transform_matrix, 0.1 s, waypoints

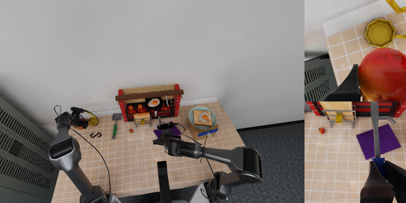R 249 -65 190, 62 7 -78, 9 -100 -2, 18. L 454 468 103, 42 3 -91, -26 -95 -16, 73. Camera -121 14 939, 65 -4 -76, -10 -99 -3
right matrix: 0.782 0.093 0.617 0.249 0.061 -0.995 0.073 -0.065 0.621 -0.019 -0.784 0.190; gripper: 0.018
left matrix: 0.869 -0.264 0.417 0.454 -0.305 -0.952 0.032 0.468 0.389 -0.156 -0.908 0.103; gripper: 0.073

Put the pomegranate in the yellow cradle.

right matrix: 0.781 0.094 0.618 0.248 0.063 -0.995 0.072 -0.065 0.622 -0.017 -0.783 0.190; gripper: 0.000
left matrix: 0.662 -0.507 0.552 0.501 -0.394 -0.862 -0.319 0.490 0.638 -0.007 -0.770 0.079; gripper: 0.068
